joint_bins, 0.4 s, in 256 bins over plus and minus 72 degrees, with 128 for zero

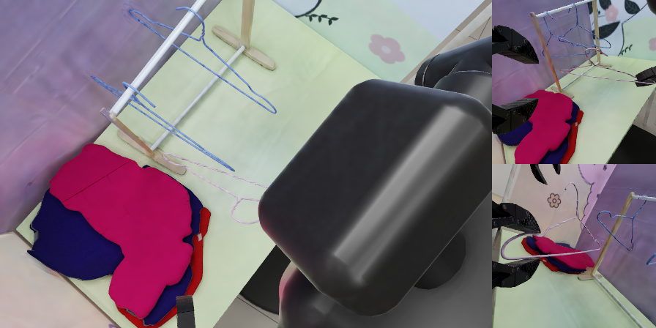R joints 65 -20 19 -102 -49 -21 42, 53 -61 173, 74 65 -19, 19 -47 -86, 46. L joints 100 18 60 -154 -70 -37 12, 139 245 356, 62 -53 -59, -26 56 -78, 62. Camera 127 76 1012, 11 -16 -98, -82 -58 0

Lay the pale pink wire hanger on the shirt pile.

121 126 131 121 148 132 116 1 128 128 128 128 128 128 128 150
